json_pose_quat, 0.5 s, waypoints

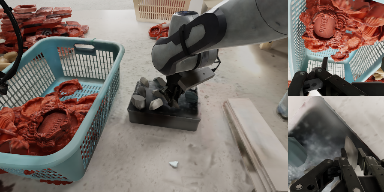R 562 -110 131, -1 0 -100, -53 85 1, 23. L 344 366 390, 47 1 -88, -2 100 0, 88. Camera -4 36 672, 75 -4 -66, -5 -100 0
{"right": {"position": [0.562, -0.110, 0.131], "rotation": [0.007, 0.278, -0.961, -0.003], "gripper": 0.023}, "left": {"position": [0.344, 0.366, 0.390], "rotation": [0.242, -0.008, 0.970, 0.003], "gripper": 0.088}}

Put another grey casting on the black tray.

{"right": {"position": [0.572, -0.112, 0.110], "rotation": [0.002, 0.260, -0.966, 0.001], "gripper": 0.000}}
